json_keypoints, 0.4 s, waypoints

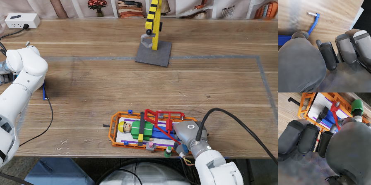R 322 -95 72, 4 11 -99, -99 16 -2, 2, tips -29 -163 221, -27 -173 223, -10 -145 132, 11 -149 125, 27 -153 115. L 591 535 41, -23 10 -97, 40 92 0, 29, tips -28 146 235, -28 183 235, -4 146 139, 19 148 135, 33 153 123. Camera 38 34 879, 52 -1 -86, -2 -100 0
{"right": {"points": [317.6, -108.3, 191.6, 332.8, -96.8, 72.6, 310.8, -93.1, 72.2], "thumb": [-29.0, -162.9, 220.7], "index": [-26.8, -172.7, 222.8], "middle": [-9.8, -145.2, 131.8], "ring": [10.7, -148.8, 125.1], "little": [26.9, -153.3, 115.1]}, "left": {"points": [618.2, 522.3, 156.8, 600.5, 556.9, 40.7, 581.1, 512.3, 40.5], "thumb": [-28.2, 146.4, 234.6], "index": [-28.1, 183.1, 234.7], "middle": [-3.9, 145.8, 139.0], "ring": [18.5, 147.7, 135.1], "little": [32.7, 152.6, 122.8]}}

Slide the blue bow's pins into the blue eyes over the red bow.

{"right": {"points": [317.6, -108.3, 191.7, 331.7, -96.6, 72.7, 312.0, -93.4, 72.3], "thumb": [-29.1, -162.5, 221.0], "index": [-26.7, -172.5, 222.7], "middle": [-9.8, -145.2, 131.7]}, "left": {"points": [604.7, 528.7, 135.5, 585.8, 562.9, 19.6, 567.1, 519.5, 19.5], "thumb": [-28.2, 146.3, 234.6], "index": [-28.0, 183.0, 234.6], "middle": [-3.8, 145.7, 139.1], "little": [32.7, 152.7, 122.8]}}
